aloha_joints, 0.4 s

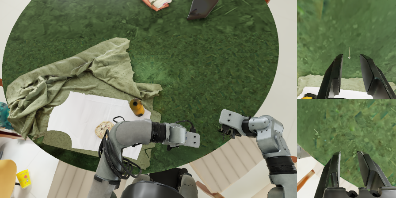R joints -67 -67 50 19 27 17 74, 315 -186 69, 8 49 -87, 98 -20 -2, 26. L joints -111 17 -95 10 -89 72 -9, 232 -13 25, -1 -2 -100, -100 -7 2, 27. Camera 150 10 712, 33 16 -93, 20 -98 -9
[-1.931, 0.304, -1.658, 0.176, -1.553, 1.262, -0.161, 0.33, -1.164, -1.178, 0.873, 0.325, 0.466, 0.303, 1.288, 0.32]

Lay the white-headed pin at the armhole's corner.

[-1.900, 0.297, -1.674, 0.191, -1.524, 1.244, -0.160, 0.32, -1.166, -1.178, 0.873, 0.325, 0.467, 0.303, 1.287, 0.32]
